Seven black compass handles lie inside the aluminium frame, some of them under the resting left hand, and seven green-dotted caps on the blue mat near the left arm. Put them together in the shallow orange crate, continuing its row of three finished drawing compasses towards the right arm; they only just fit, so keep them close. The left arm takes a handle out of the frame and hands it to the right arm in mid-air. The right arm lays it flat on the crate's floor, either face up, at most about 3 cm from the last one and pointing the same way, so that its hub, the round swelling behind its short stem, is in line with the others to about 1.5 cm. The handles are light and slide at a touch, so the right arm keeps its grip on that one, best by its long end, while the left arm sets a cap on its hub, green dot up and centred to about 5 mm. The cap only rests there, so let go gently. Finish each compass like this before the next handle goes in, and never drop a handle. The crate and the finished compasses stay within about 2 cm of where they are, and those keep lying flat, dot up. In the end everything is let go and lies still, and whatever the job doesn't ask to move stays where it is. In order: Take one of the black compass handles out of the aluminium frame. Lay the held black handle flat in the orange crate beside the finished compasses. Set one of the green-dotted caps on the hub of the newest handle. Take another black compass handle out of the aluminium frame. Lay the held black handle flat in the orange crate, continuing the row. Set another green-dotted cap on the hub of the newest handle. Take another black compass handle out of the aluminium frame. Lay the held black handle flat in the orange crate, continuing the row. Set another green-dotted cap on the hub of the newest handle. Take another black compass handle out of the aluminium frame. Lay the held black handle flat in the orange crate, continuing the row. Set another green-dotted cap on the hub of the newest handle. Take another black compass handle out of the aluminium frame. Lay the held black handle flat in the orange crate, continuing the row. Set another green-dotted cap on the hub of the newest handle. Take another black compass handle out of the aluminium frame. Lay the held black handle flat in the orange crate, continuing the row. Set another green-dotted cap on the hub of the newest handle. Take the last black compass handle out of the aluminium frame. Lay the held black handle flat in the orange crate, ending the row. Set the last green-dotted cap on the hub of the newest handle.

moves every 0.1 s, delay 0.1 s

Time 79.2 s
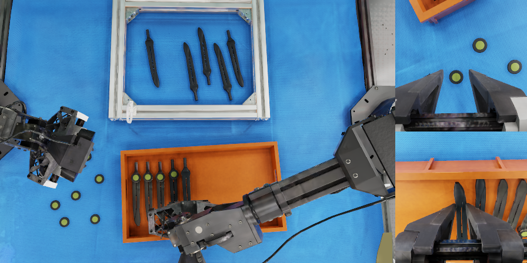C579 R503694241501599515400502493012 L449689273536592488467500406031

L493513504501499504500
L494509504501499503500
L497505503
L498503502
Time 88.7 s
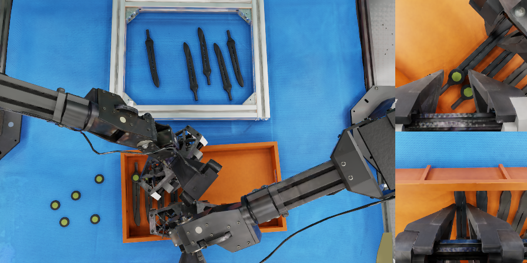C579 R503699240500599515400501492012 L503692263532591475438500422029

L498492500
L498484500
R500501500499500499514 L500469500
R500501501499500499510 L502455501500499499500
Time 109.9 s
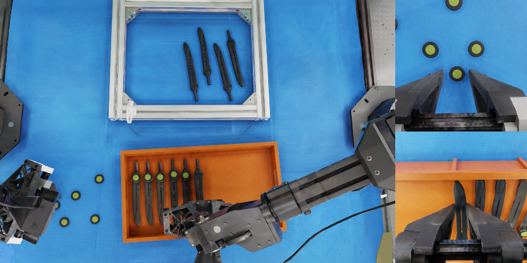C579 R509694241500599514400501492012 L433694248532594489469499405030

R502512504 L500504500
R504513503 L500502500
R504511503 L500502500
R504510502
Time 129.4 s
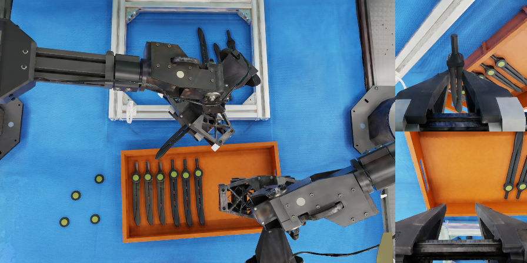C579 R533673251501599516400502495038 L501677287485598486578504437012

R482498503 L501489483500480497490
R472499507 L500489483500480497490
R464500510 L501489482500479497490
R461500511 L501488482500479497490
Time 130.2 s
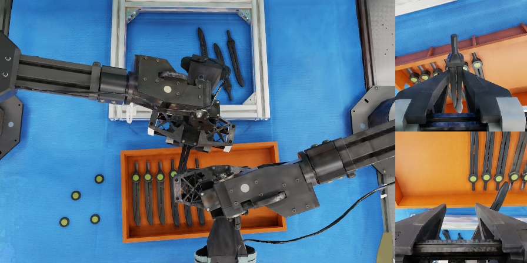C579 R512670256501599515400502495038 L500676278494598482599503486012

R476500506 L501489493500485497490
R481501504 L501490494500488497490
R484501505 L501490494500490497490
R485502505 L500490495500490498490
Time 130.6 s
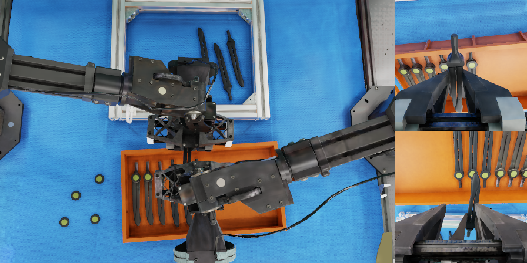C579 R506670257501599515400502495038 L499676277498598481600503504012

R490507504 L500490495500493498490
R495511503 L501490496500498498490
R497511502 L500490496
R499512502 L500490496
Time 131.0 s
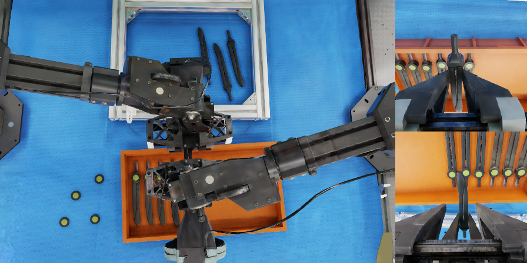C579 R503671257501599515400502495038 L499676277499598481599503511012

R500513502 L501490496
R501514502 L501491496
R502514502 L501492496
R502512502 L500495498
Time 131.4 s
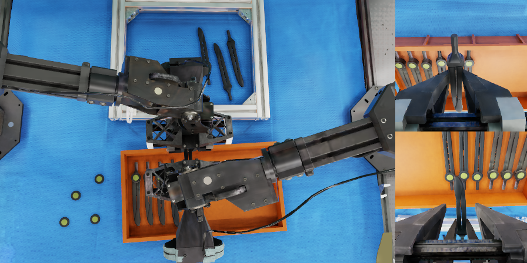C579 R503674257500599515400501495038 L499675277500598481599502510012

R502510502 L500496499
R501507502
R502506502
R501505502
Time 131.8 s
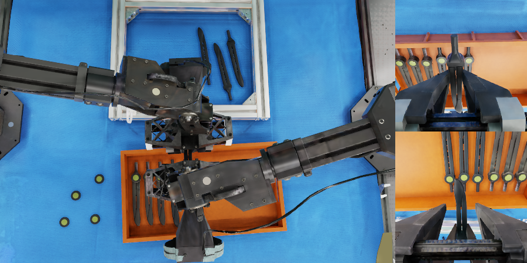C579 R503675257500599515400501494038 L499674276501598481600501510012

R501505502
R501505502
R501504502
R501502501
R501502501
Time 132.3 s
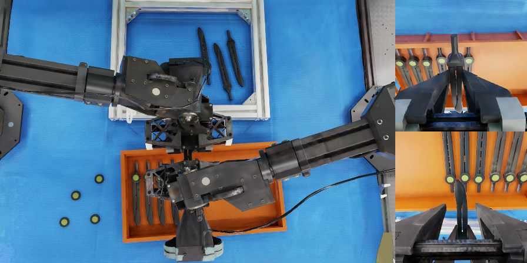C579 R503676257501599515400502494038 L499674276501598481600501510012

hold
hold
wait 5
R500500500500500500462
R500499500500500501462
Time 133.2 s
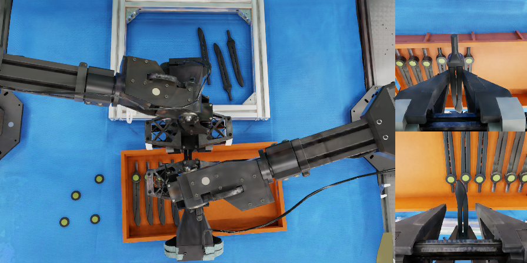C579 R503677258501599515400502494024 L499674276501598481600501510012

R500499500500500501477
R501499500500500500489
R501499499500500500489
R501499499500500500489
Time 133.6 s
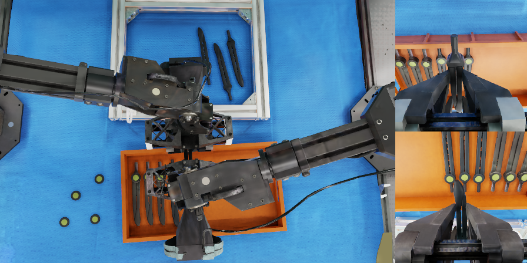C579 R503677258501599516400502494012 L499674276501598482599501510012

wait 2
L500500499500499500520
L500498499500499500520
R500503500 L500494499500500500515
R499506500 L500492500
R499512500 L498491500
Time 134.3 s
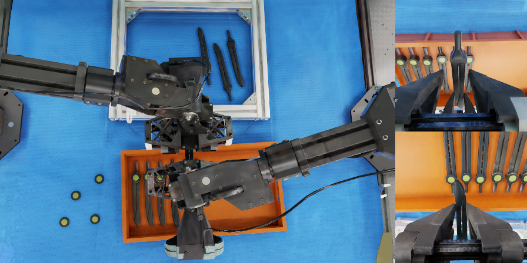C579 R504678258501599516400502494012 L499673276501598481599501510030

R498517500 L496491500
R499515500 L490495500
R499511500 L484500500
R502507497 L479503499501502501500
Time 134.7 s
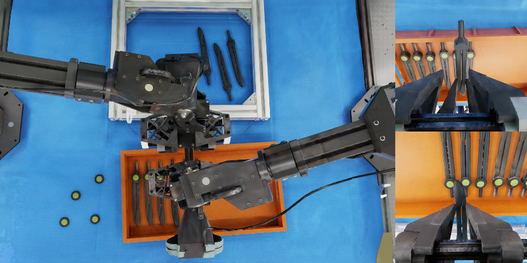C579 R503681258500599515400501495012 L497669276502598481600500510030

R504506495 L477503497502505501500
R510504486 L477504495504512500500
R516502478 L476505494506518501500
R519499471499497500490 L476505493507521501500
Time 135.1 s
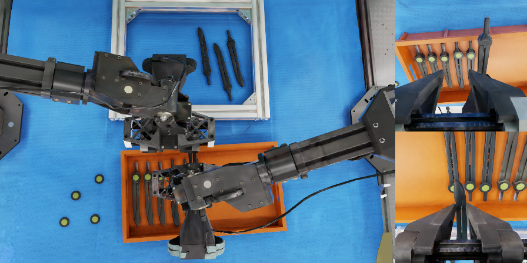C579 R507684255503599516400503496012 L490669275501599484600499498030

R520497470499497501490 L476506492507522501500
R518501473499497502490 L476505492507522500500
R518506475499497502490 L476506492507522499500
R512511480 L476506492507522499500
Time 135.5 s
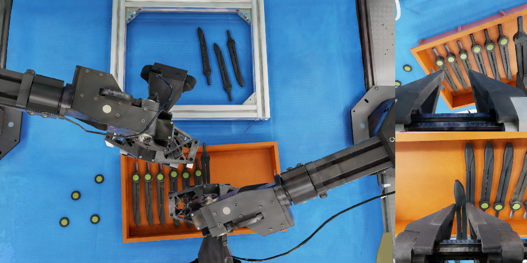C579 R513685247502599516400503494012 L483669273498600491597499475030

R509515486 L477506492507523499500
R504516492 L477507493507523498500
R501517496 L477507493507523498500
R500516498 L477507492507522498500
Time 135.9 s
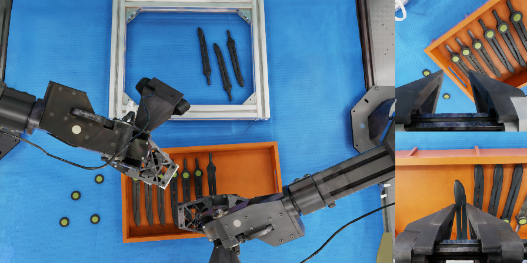C579 R516690243500599515400501493012 L477668270501600498586499449030

R500514498 L477507493506522498500
R500509498 L477507493506523497500
R501507498 L477507493506523497500
R501506498 L477507493506523496500
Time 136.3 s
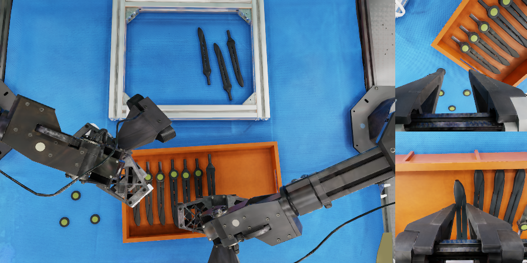C579 R516692243500599514400501493012 L470668266506600503569498427030

R500505499 L477508493505523496500
R501505498 L478508492505523496500
R501504498 L478509493505523496500
R500503498 L478509492505523496500
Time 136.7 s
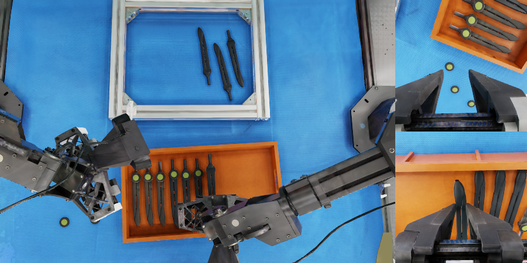C579 R516693243500599515400501493012 L463668263514599505546498411030

R500502499 L478509493504523496500
L478514492504523496500
L479518493503523495500
L478528492503523496500
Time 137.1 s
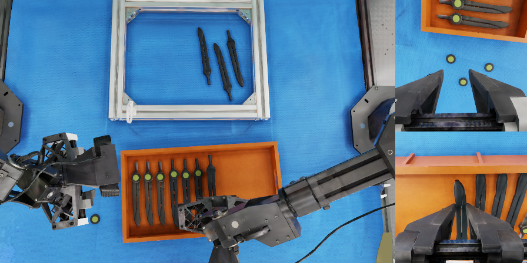C579 R516694243501599515400502492012 L456668259523597502520498402030

L478534492503523496500
L477539492502523496500
L479538493502522496500
L485529496502515497500
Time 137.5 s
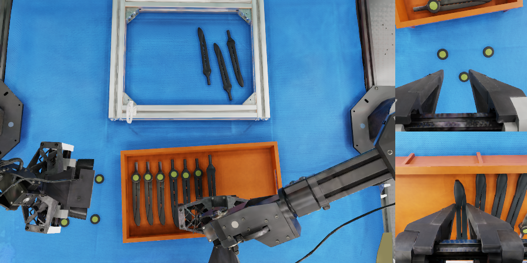C579 R516694243501599515400502492012 L449678255530595495489498401030

L487527497502512498500
L487526498502511499500
L487526499502511500500
L488525500502510501500
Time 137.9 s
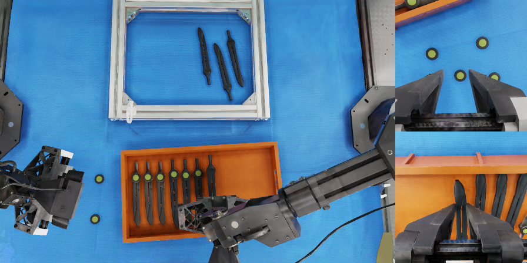C579 R516694243501599515400502492012 L446683253534593490476498403030

L490521501503507502500
L492520502503504502500
L493519502503503502500
L493521503503503502500
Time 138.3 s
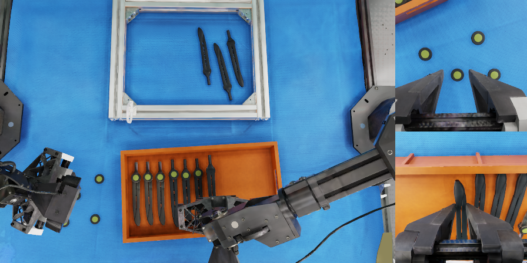C579 R516694243500599515400502492012 L445686252535593487471498404030

L493520503503503503500
L493520503503502503500
L493518503503501503500
L493516503503501503500
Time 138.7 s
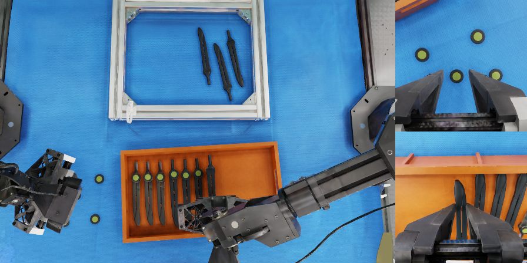C579 R516694243500599515400502492012 L445689252535593487470498405030

L493514504503502503500
L494513505503501503500
L494513505503501503500
L494513504503501503500
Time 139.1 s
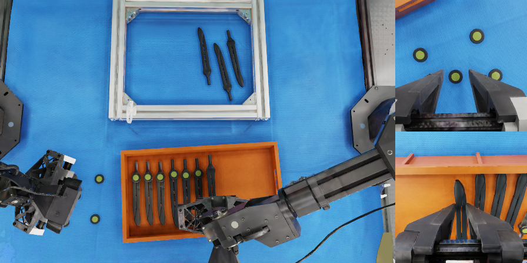C579 R516694243500599515400502492012 L445689252535593487469498405030

L494513505503501503500
L496509503
L496506502
L498502501
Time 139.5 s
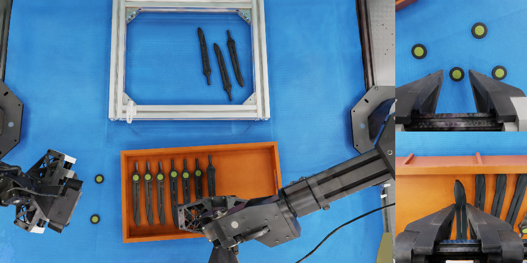C579 R516694243500599515400502492012 L444692252533594489468500405030

hold
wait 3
R501502499500500500504 L499505500
R500503499 L499509501
R501506497499499500500 L500509500
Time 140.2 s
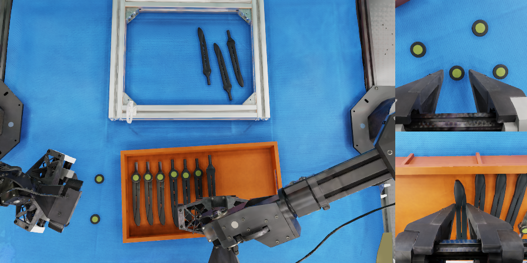C579 R516694243500599515400502492012 L443693253533594489468500405030

R502509497 L500507500
R503510497 L501504500
R504512499 L500503500
R504511500
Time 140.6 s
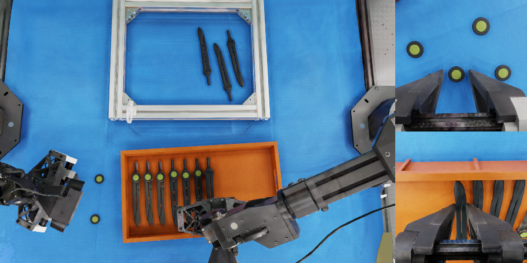C579 R515696241499599514400500492012 L443696253533594489468500405030

R504511502 L500502500
R504509502
R505508501 L500502500
R505507501 L500502500
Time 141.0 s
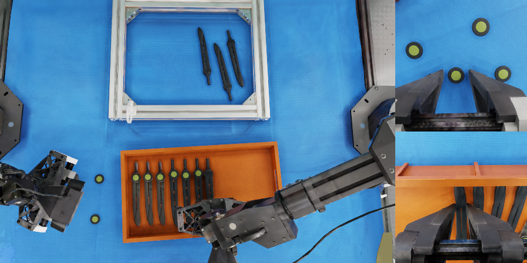C579 R515698241499599514400500492012 L443696252533594489468500405030

R504506501 L500503501
R504506502 L499503501
R504505502 L499502502
R504504502 L499502502500499501494
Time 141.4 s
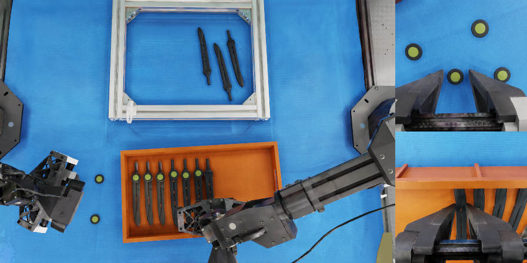C579 R516698241499599514400500491012 L444696252534593488468500405030

R504504502 L499503502501499501494
R503503501 L499503502501500501487
R502502501 L499502502501500501487
R502502501 L499502502501499501488
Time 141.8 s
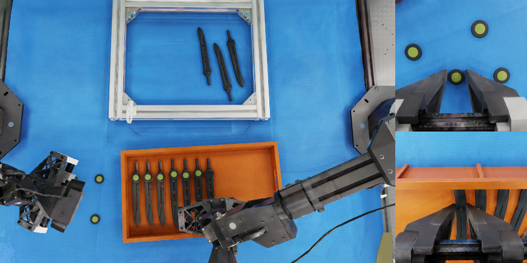C579 R516699242500599514400501491012 L444696252533593488468499405020

R502502501 L499502502501499501489
R502502501 L499502502501500501494
R502502501 L499502502500500501494
R502502501 L499495502501499501494
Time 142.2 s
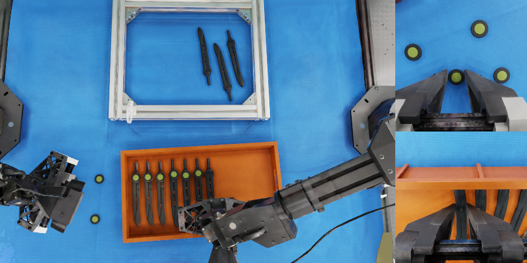C579 R516699242500599514400501491012 L444696252533594488467499406020

R502502501 L499486502501499501504
R502502501 L502473502
R502501500 L508460498498500498500
R502502501 L509465497497500498500
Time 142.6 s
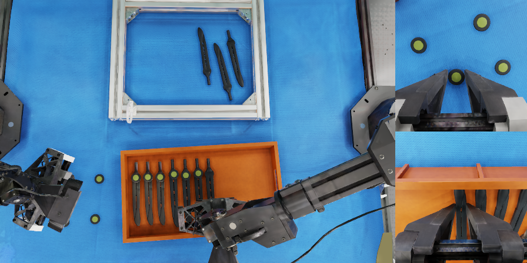C579 R516699242500599514400501491012 L442692253531595490467501406020

R502502501 L519474501497504497500
R502502501 L530479503497509496500
R502502501 L541484506496513495500
R502501500 L546488506495516495500
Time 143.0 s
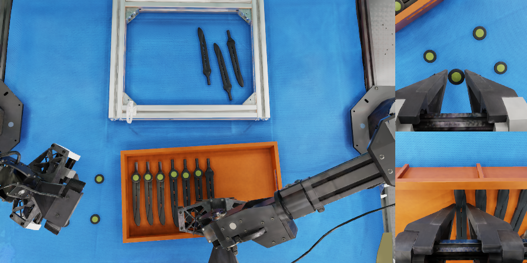C579 R516699242500599514400501491012 L449684254532594485453502412020

R502501500 L547493507495515495500
R502502501 L548494507494513495500
R502502501 L547494507495507497500
R502502501 L548493508495502498500
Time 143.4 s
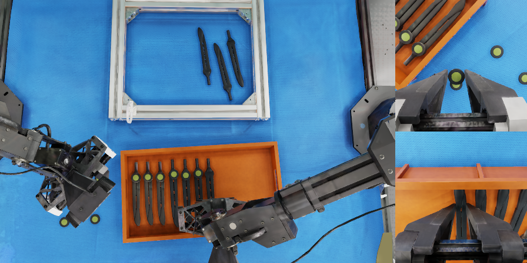C579 R516699242500599514400501491012 L462683256531592476436501423020

R502502501 L547493509497500498500
R502502501 L547493509498499498500
R502502501 L547493509
R502501500 L548493510
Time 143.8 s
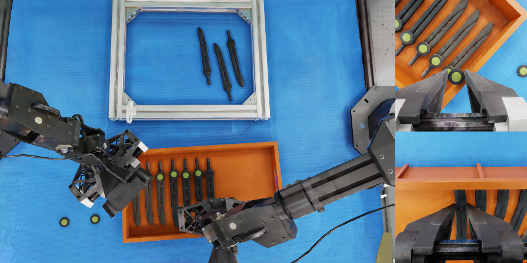C579 R516699242499599514400501491012 L477684259529592473434499425020

R502501500 L548493511499498498500
R502502501 L548492511499498497500
R502502501 L547492511499499497500
R502501500 L547492512499499497500
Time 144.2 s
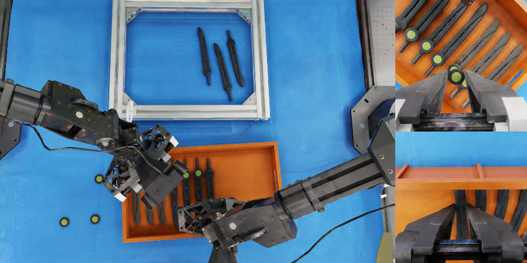C579 R516699242499599514400501491012 L492684262529592473435499424020

R502502501 L534491510
R502502501 L531492509
R502502501 L531493508500500497500
R502502501 L531493508500499497500
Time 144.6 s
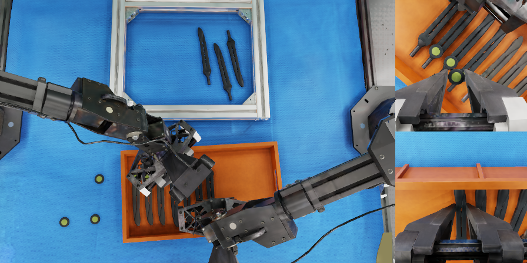C579 R516699242499599514400501491012 L501685264529592473435498424020

R502502501 L524492508499499497500
R502502501 L520492507499499497500
R502502501 L519492507499499497500
R502502501 L519492506499499496500
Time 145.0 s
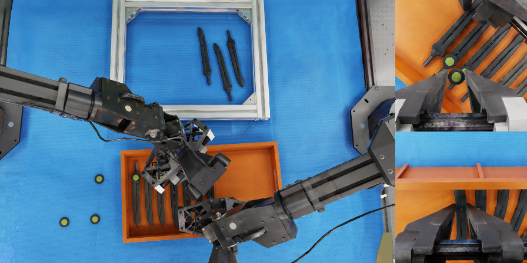C579 R516699242499599514400501491012 L506687265528592473435498424020

R502502501 L518492506499499496500
R501501501 L517491506499498496500
R502502501 L517490506499498496500
R502502501 L515490506500499497500
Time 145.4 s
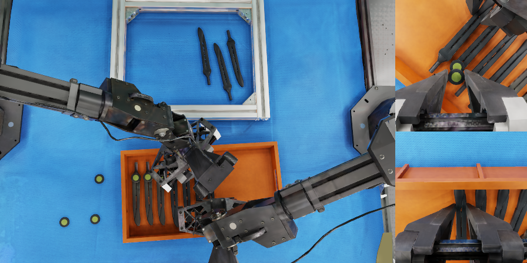C579 R516699242499599514400501491012 L509688266529592473435498424020

R502501500 L513490505499499497500
R502501501 L511491505499499497500
R502502501 L510490505499498497500
R502502501 L509489505499498496500
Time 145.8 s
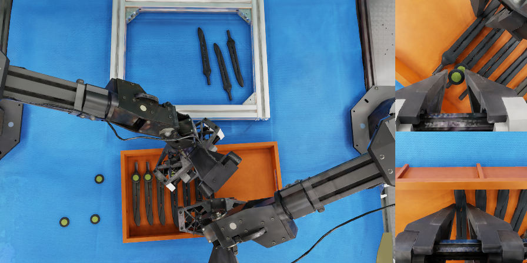C579 R516699242499599514400501491012 L510689266528592473434498425020

R502502501 L509487505500498496500
R502501501 L509487504500499496500
R502502501 L508488504499499497500
R502502501 L508488503499499497500
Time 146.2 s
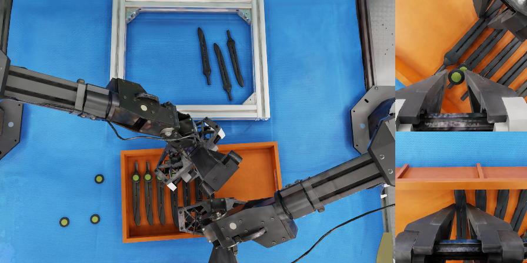C579 R516699242499599514400501491012 L511689266529592473435499424020

R502502501 L505491503
R502502501 L503492501
R502502501 L502493500
R502502501 L502494500
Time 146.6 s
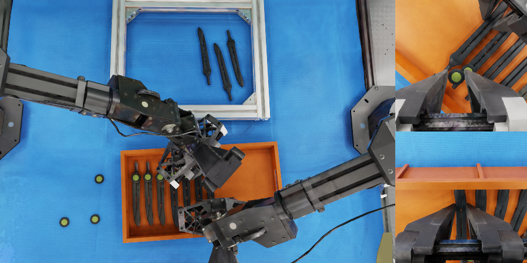C579 R516699242499599514400501491012 L513687267531591473435499424020

R502502501 L500497499
R502502501 L500498499
R502502501
R502502501
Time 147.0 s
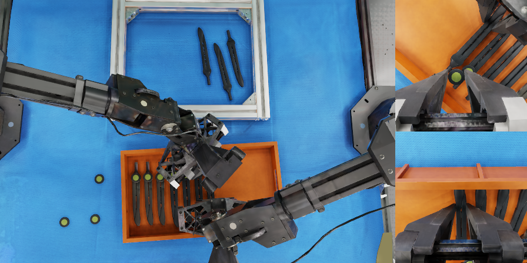C579 R516699242499599514400501491012 L513686267531591473435499424020

R502502501
R502501500
R502501501
R502502501 L504503495
R502502500 L509505490
R502501501 L510511488
R501501500 L507520487
L503521490
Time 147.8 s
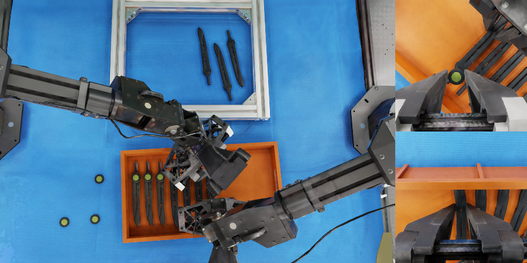C579 R516699242499599514400501491012 L516687266533590473435501424020

L500520493
L499516495
L498514496
L497512496
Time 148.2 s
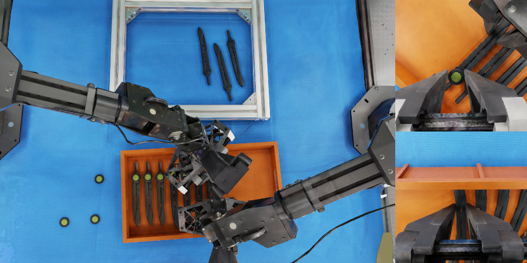C579 R516699242500599514400501491012 L517689265533590473436501423020

L497511496
L497511496
L497510496
L498508496
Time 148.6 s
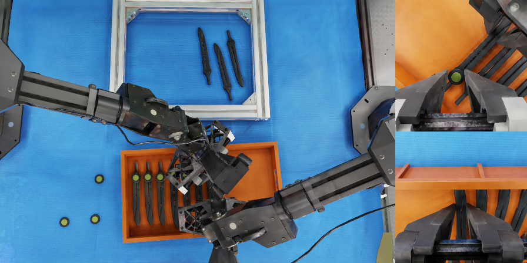C579 R516699242500599514400501491012 L517691265532591473436500423020

L498505497
hold
hold
L500501500500499500514
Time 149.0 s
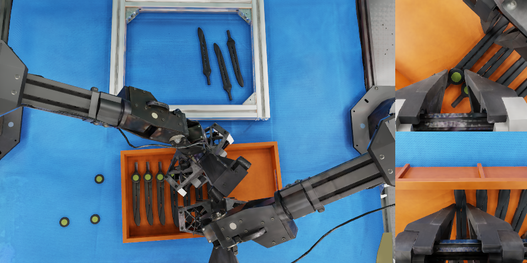C579 R516699242500599514400501491012 L516692264532591473435500424020

L500500500500500500509
hold
L499500500
L500490500
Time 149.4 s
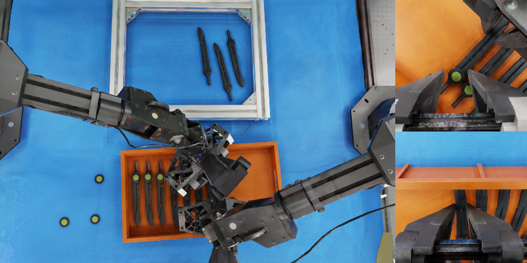C579 R516699242500599514400501491012 L516692264532591473435500424029

L500484500
R500500499500499499514 L501470506
R500500499500500499510 L503456509
R498499500500500500506 L504460509500500498500
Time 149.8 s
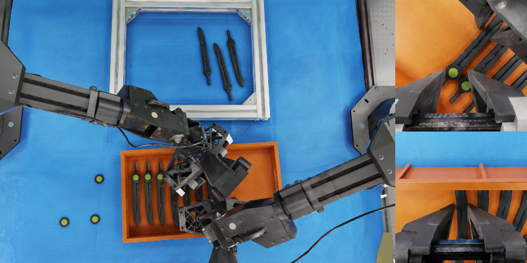C579 R517699242502599515400503492022 L515688264529592473434498425029

R495497500 L504470523503503500500
R494496499 L503478535506507503500
R493493500 L503482545509511505500
R491490500 L502488549510514507500
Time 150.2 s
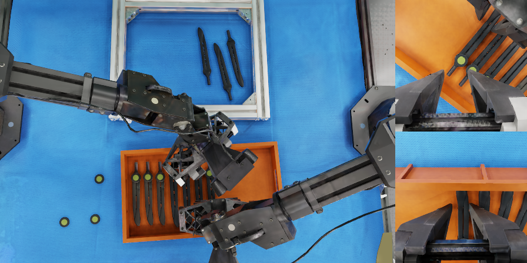C579 R517699242502599515400504492022 L515680272523594476428500431029

R493488500 L500496548512516509500
R494487500 L499499547513516509500
R494482501 L499499547513516508500
R493476501499499503500 L499498547513516507500
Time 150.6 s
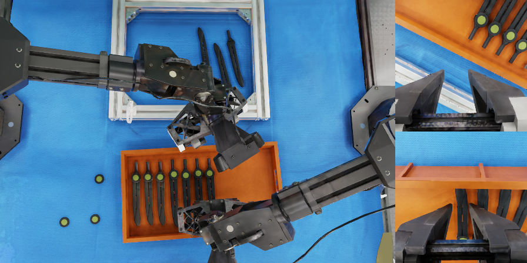C579 R517698242504599516400505492022 L515680286508599487415500448029

R495464506499500504500 L499498549514515507500
R497453511498500504500 L499498549515515506500
R504450516498500504500 L499498543513513505500
R510453520499501503500 L500498537511511503500
